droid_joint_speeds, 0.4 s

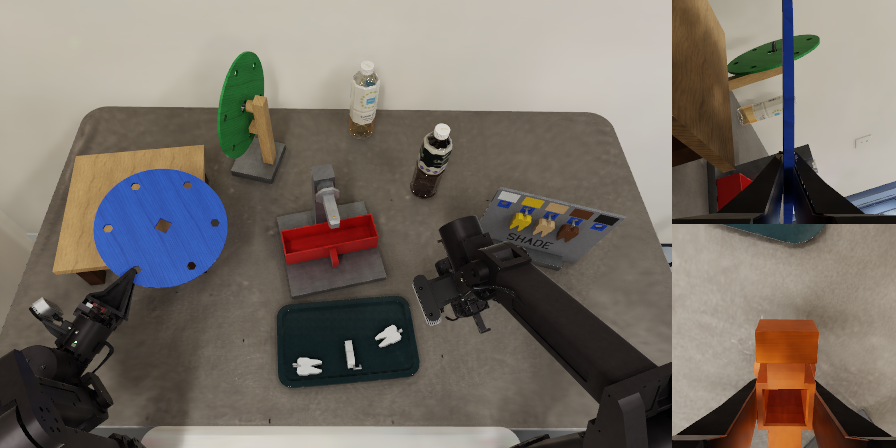R joints 18 89 60 -47 8 -92, 311 -230 84, 24 -6 -97, 92 33 21, 29. L joints 40 90 7 95 65 -83, 295 336 180, 90 -43 5, -17 -24 95, 5. Camera 1 3 873, 50 -1 -87, 0 -100 1

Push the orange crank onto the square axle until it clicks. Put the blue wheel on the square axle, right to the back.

[0.21, -0.34, -0.36, 0.48, 0.30, -0.22, 0.81, -0.36, -0.41, 0.01, -0.11, 0.05, 0.31, 1.00]
